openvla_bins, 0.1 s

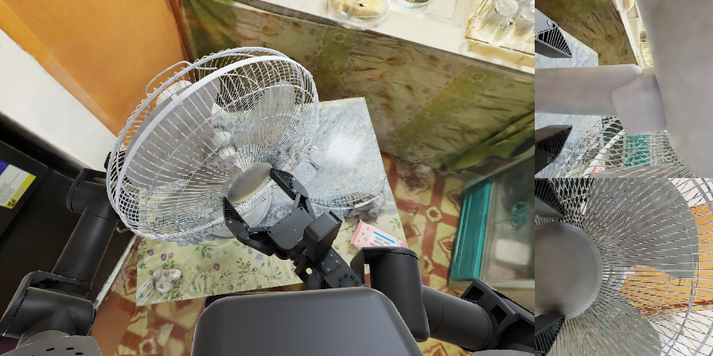R -38 3 547, -62 -67 40, 78 -50 37, 101. L -125 -67 775, 96 -16 24, 21 95 -23, 77. Camera 898, 0 -35 -94

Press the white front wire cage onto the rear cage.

128 128 129 128 128 128 205 128 128 128 128 128 128 185
